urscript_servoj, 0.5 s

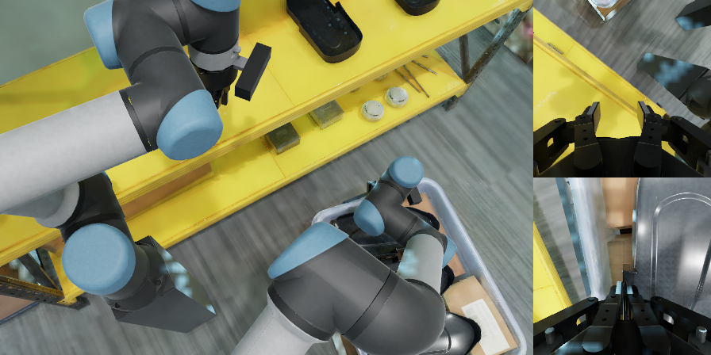R joints -159 -24 73 -138 -88 37, 640 144 -147, -4 3 -100, -28 -96 -2, 3. L joints -182 -113 115 -88 -89 48, 312 375 348, -8 3 -100, -77 -63 5, 43. Camera 186 -28 1004, 19 33 -92, 87 -50 0
servoj([-2.7814, -0.4138, 1.2764, -2.4016, -1.5305, 0.6450]) # right
rq_move(246) # right
servoj([-3.1842, -1.9668, 2.0152, -1.5341, -1.5507, 0.8374]) # left
rq_move(126) # left

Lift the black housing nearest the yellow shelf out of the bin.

servoj([-2.7811, -0.4553, 1.2933, -2.3784, -1.5314, 0.6452]) # right
rq_move(254) # right
